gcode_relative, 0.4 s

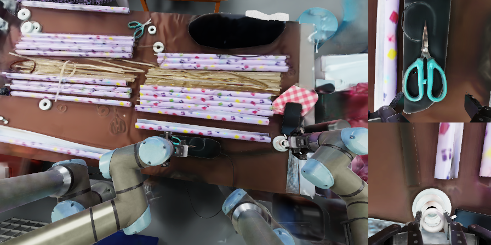R 370 -507 69, 0 0 -100, 100 8 0, 34. L 289 47 110, 0 1 -100, -100 -4 0, 88. Camera 309 -55 820, 15 7 -99, 11 -99 -5

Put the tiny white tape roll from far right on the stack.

T1 G91 G1 X0.0 Y0.2 Z-12.7 A0.0 B0.0 C0.0 S7.4
